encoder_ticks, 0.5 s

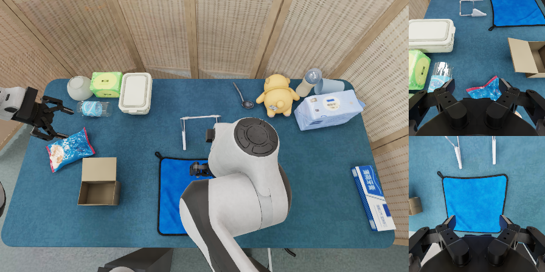R joints 28 -15 1 -147 13 137 -31, 375 -10 214, 0 16 -99, 12 -98 -16, 85. L joints 26 29 15 -103 -38 105 97, 507 518 135, 7 -57 -82, -99 -12 0, 85. Camera 247 0 849, 36 5 -93, 12 -99 0
2371,1882,2062,370,2191,3602,1694,85,2340,2379,2220,874,1619,3244,3157,85

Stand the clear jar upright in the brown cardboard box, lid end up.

2327,1804,2020,358,2145,3512,1653,85,2320,2481,2206,1046,1642,3246,3076,85
